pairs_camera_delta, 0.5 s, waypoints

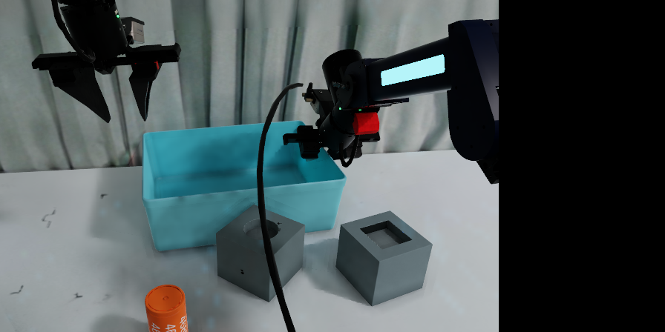R 126 -16 840, -20 39 90, -98 2 -22, 35. L -158 -67 577, 11 75 65, -99 3 13, 48. Camera 470, 0 -88 -48

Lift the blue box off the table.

R: position x=+2 y=+5 z=+4 rotation rx=-0.2 ry=+0.4 rz=+0.3 grip=-35 | L: position x=+0 y=-3 z=-2 rotation rx=+0.4 ry=-0.1 rz=-0.2 grip=-1
